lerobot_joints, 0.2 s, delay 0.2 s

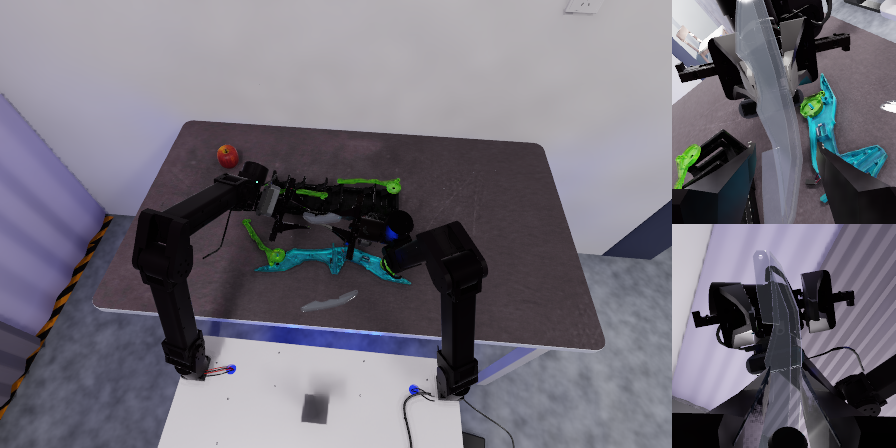R joints 24 117 51 83 -60 169, 334 13 204, 6 99 15, -91 12 -41, 20. L joints -13 110 81 -38 67 100, 355 59 179, -8 -93 -35, -80 27 -53, 42. Camera -180 -47 941, 57 4 -82, 7 -100 0
{"right_j1.pos": 24.2, "right_j2.pos": 116.9, "right_j3.pos": 50.6, "right_j4.pos": 83.4, "right_j5.pos": -59.6, "right_j6.pos": 169.5, "right_grip.pos": 22, "left_j1.pos": -13.3, "left_j2.pos": 109.7, "left_j3.pos": 80.6, "left_j4.pos": -37.8, "left_j5.pos": 67.3, "left_j6.pos": 99.8, "left_grip.pos": 46}

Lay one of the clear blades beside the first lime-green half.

{"right_j1.pos": 24.2, "right_j2.pos": 116.8, "right_j3.pos": 50.6, "right_j4.pos": 83.3, "right_j5.pos": -59.6, "right_j6.pos": 169.3, "right_grip.pos": 8, "left_j1.pos": -13.3, "left_j2.pos": 109.4, "left_j3.pos": 80.3, "left_j4.pos": -37.0, "left_j5.pos": 67.2, "left_j6.pos": 99.6, "left_grip.pos": 13}
